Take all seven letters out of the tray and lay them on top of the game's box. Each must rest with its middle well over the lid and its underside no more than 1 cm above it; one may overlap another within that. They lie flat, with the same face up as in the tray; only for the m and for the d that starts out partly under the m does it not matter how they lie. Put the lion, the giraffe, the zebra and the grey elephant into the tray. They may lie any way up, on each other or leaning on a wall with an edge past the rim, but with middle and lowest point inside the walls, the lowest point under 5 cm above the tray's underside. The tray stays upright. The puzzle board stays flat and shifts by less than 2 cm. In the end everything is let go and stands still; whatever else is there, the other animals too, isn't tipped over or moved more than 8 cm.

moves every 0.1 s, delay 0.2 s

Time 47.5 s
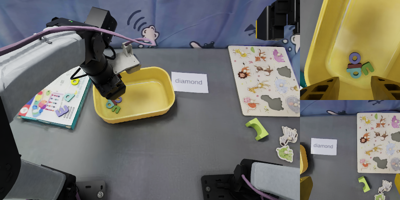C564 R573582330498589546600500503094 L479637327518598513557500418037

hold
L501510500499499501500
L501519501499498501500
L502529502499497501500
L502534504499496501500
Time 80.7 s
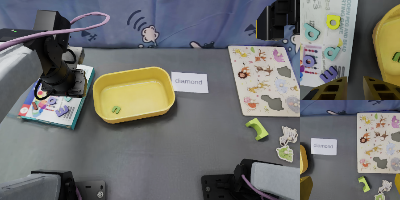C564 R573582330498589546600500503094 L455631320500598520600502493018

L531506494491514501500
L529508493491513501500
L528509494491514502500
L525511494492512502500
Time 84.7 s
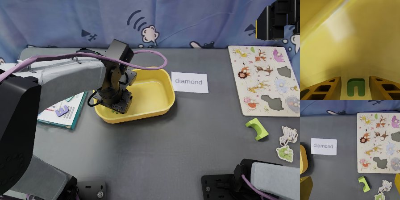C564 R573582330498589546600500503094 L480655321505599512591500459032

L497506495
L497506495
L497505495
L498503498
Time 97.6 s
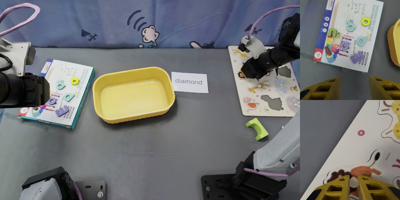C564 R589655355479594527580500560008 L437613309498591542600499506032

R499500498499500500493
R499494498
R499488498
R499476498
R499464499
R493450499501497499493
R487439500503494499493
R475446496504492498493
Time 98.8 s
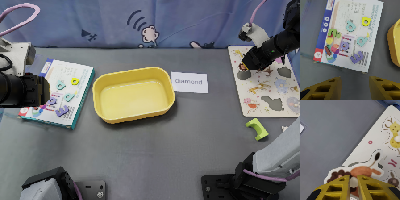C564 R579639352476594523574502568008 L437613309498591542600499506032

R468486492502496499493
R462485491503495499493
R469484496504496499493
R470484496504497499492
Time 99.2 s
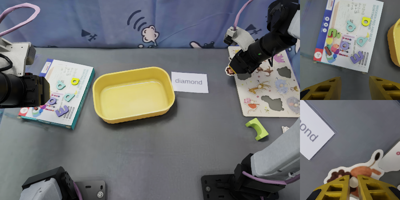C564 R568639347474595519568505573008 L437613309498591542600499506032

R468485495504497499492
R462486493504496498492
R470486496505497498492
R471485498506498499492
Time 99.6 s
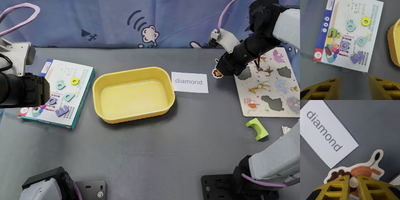C564 R556638344473595516563505578008 L437613309498591542600499506032

R470486497505498499492
R463485496505497499492
R469485498505497499492
R470486498506498500492
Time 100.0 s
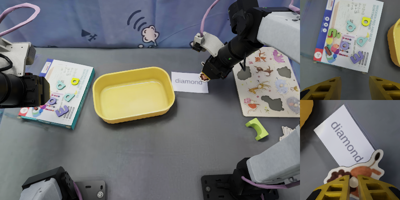C564 R547637341472595514559505581008 L437613309498591542600499506032

R469486497506498500492
R463485495506497500492
R469485498506497500492
R469484499506498500492
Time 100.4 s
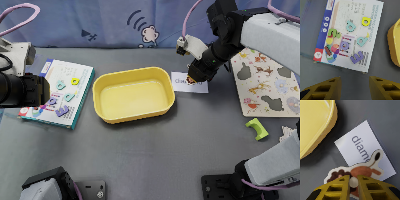C564 R534637337472595511552505585008 L437613309498591542600499506032

R467483500506498501492
R460482500507496501492
R466482503507497501492
R466483504507498502492
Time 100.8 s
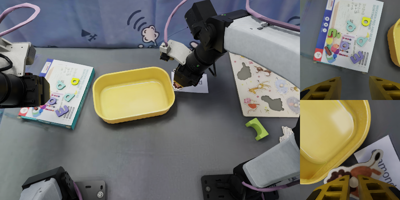C564 R523636333472596509546506588008 L437613309498591542600499506032

R464486503506498501492
R457487502505497501492
R464487504505497501492
R465487503505498502492
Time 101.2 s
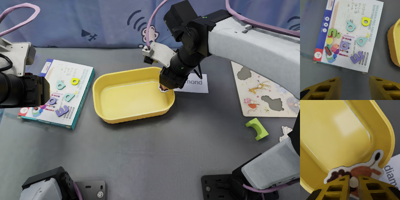C564 R512635330471595508541504591008 L437613309498591542600499506032

R463487501505498502492
R456487499505496502492
R463487500504497502492
R464488500504497502492
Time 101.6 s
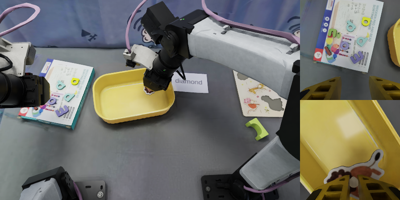C564 R501634328470595507535504594008 L437613309498591542600499506032

R463490499504497501492
R459491499504497501492
R464492498504497501493
R470494499503498502492
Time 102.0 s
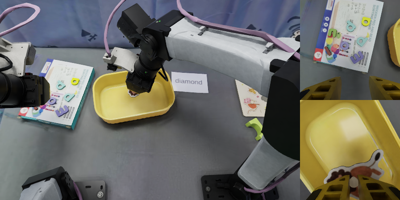C564 R490634325470595506529503596008 L437613309498591542600499506032

R475495501503500502493
R476496502504500502492
R477495503504500502492
R477494503504499503493
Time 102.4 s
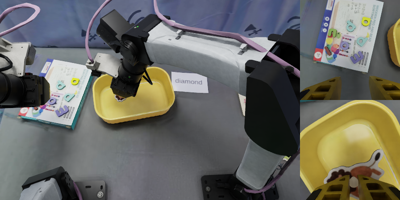C564 R483636323471595504526504597008 L437613309498591542600499506032

R479492506505500503492
R482492506505500503492
R482492506505500503492
R481491506505500504492
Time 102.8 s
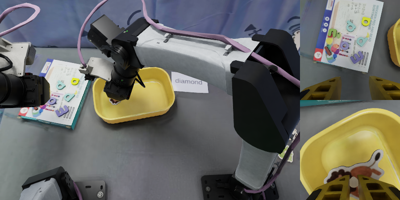C564 R480637322471596503524504597008 L437613309498591542600499506032

R481492506505500504492
R483491507505501504492
R486490508505501504492
R487489508505501504492
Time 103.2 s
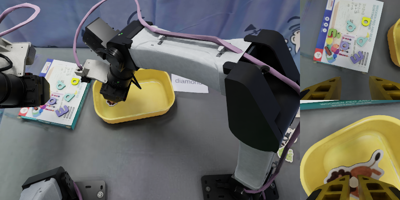C564 R477638321471596503522504597008 L437613309498591542600499506032

R488488509505501504492
R489488509505501503492
R489488508505501503493
R491491506504501503492
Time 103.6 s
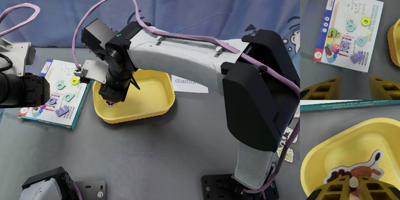C564 R476638321471596503522503597008 L437613309498591542600499506032

R495495503
R498498502
R499498501
R499498501
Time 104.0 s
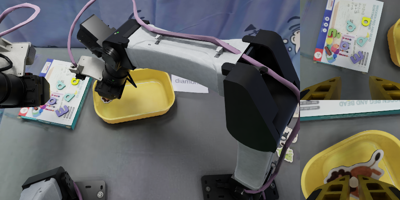C564 R474636323469595507523501597008 L437613309498591542600499506032

hold
hold
hold
hold
hold
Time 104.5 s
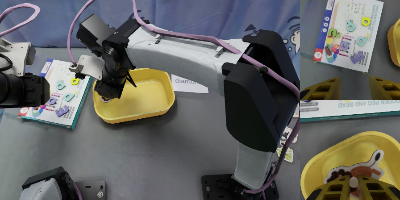C564 R474636323468595507523500597008 L437613309498591542600499506032

R500508500
R500517500
R501527499
R503535497
R503535497
R502530498
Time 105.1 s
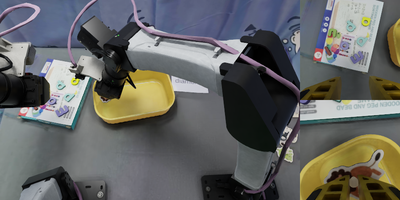C564 R474640323467594508523500597008 L437613309498591542600499506032

R501525499
R502522498
R502520498
R504518497
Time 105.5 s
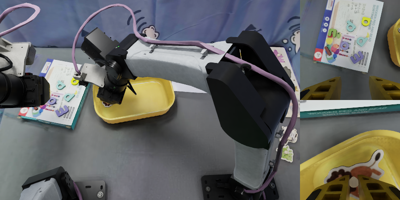C564 R473646324467594508523500597009 L437613309498591542600499506032

R504518497
R505518496
R505520496498500498492
R505519496498500498492
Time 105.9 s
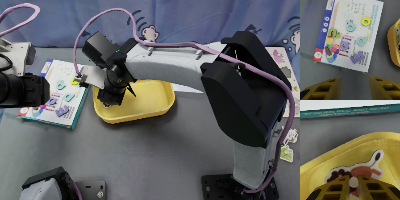C564 R473648324466594509523499597009 L437613309498591542600499506032

R505516496498500498492
R506513496498500498492
R506511495498500498492
R506511495498500497492
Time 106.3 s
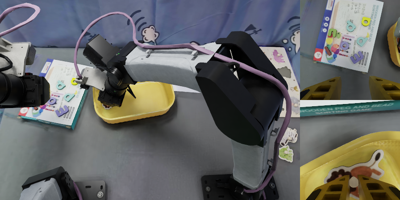C564 R473650324466594509523499597009 L437613309498591542600499506032

R507511495497500497492
R507511495497500497492
R506510495498500497492
R505507496
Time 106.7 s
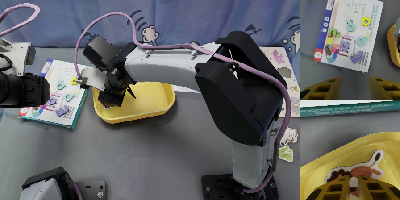C564 R473651324467594508523500597009 L437613309498591542600499506032

R503503498
hold
hold
hold
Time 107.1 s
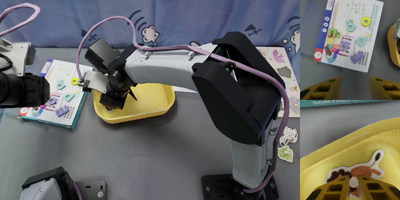C564 R474653323468595507523500597009 L437613309498591542600499506032

R500490499500500500518
R500480499500500500518
R500464500500500500514
R497448502
R507436505502506503500
R521431506503512504500
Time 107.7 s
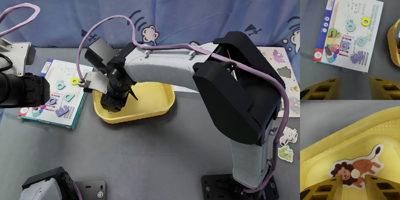C564 R475650322472596505523502597025 L437613309498591542600499506032

R537446506502516503500
R545464509502518502500
R550483510500519500500
R550492508500519499500
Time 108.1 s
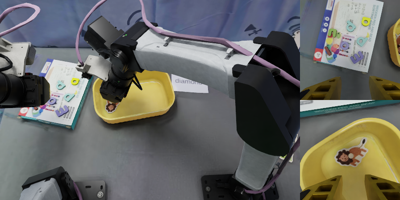C564 R482634323468594510534501594025 L437613309498591542600499506032

R547491509501518500500
R545487510503518502500
R543485512504518503500
R543486513505518503500
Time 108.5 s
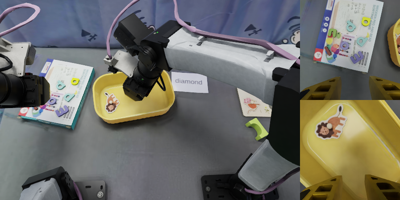C564 R498635324474596512551503586025 L437613309498591542600499506032

R542487513505517503500
R542488513505517502500
R542488513505517502500
R542488513505517502500
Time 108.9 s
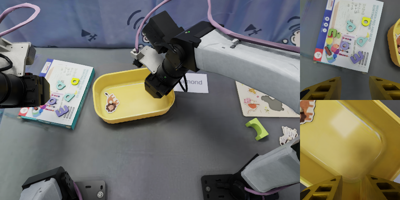C564 R513635327477596517566502575025 L437613309498591542600499506032

R544489513505517502500
R544489512505517502500
R544489511504517502500
R543490511504516501500
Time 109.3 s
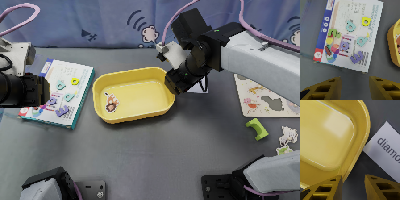C564 R527634329481596522579502561025 L437613309498591542600499506032

R544490510504516501500
R544492508504516500500
R545492507503516500500
R545491508503516500500
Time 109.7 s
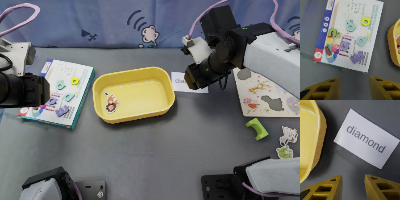C564 R542634332485595526589502545025 L437613309498591542600499506032

R545492508503515500500
R545492507503515500500
R544492506503514500500
R544492506503514499500
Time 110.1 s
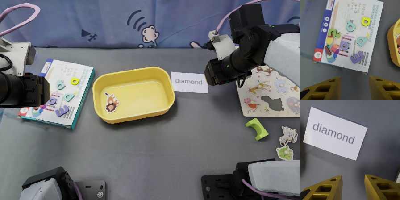C564 R557634335490595528596502526025 L437613309498591542600499506032

R544492507503514499500
R544492508503514499500
R544492510503514499500
R544496513504514499500
